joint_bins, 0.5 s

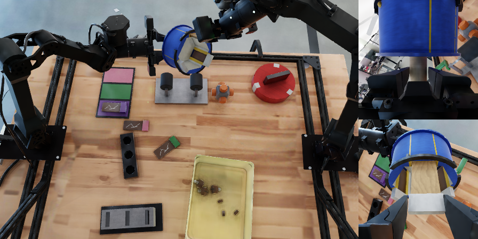R joints -32 108 118 -69 -5 33, 229 -66 292, 20 48 -85, 47 -81 -34, 37. L joints 46 112 52 49 31 -119, 297 39 166, 23 -96 -16, -59 -1 -81, 30. Camera -232 -10 863, 37 3 -93, 4 -100 -1

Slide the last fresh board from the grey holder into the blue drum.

127 134 132 130 127 127 0 128 128 128 128 128 128 0
